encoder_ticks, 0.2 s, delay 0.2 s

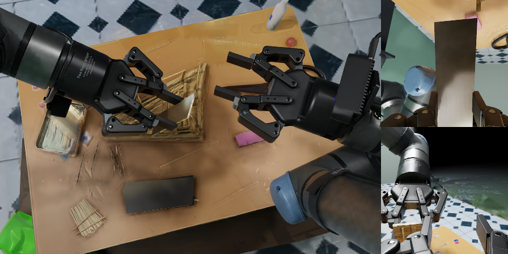R joints -76 -126 -123 69 135 -1, 550 -111 239, 52 85 0, 85 -52 0, 49. L joints -89 -117 -88 -105 39 -50, 527 -25 193, -38 -79 -48, 92 -38 -9, 36. Camera 344 -20 722, 28 -5 -96, -18 -98 0
1184,610,650,2839,3579,2040,49,1039,718,1050,848,2487,1479,36

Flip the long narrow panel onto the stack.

1184,610,649,2839,3579,2040,49,968,848,860,1238,2710,1124,26
